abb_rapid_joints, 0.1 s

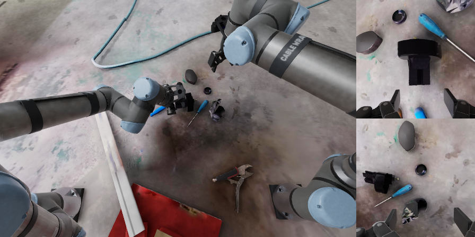R joints -49 -106 -83 -82 90 18, 542 -204 259, 0 0 -100, 38 -92 0, 88. L joints -124 -114 -111 -20 88 48, 463 11 98, 33 -28 -90, -94 -16 -30, 71. Camera 78 -1 785, 39 -1 -92, -2 -100 0
T_ROB_R: MoveAbsJ [-48.9,-105.9,-82.8,-81.7,90.1,18.4], vmax, fine, tool0;
T_ROB_R: g_MoveTo 87.6;
T_ROB_L: MoveAbsJ [-124.1,-113.6,-110.5,-20.3,87.7,48.1], vmax, fine, tool0;
T_ROB_L: g_MoveTo 70.6;

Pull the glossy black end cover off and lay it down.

T_ROB_R: g_MoveTo 87.4;
T_ROB_L: MoveAbsJ [-123.0,-104.5,-113.6,-26.3,87.2,49.0], vmax, fine, tool0;
T_ROB_L: g_MoveTo 70.3;
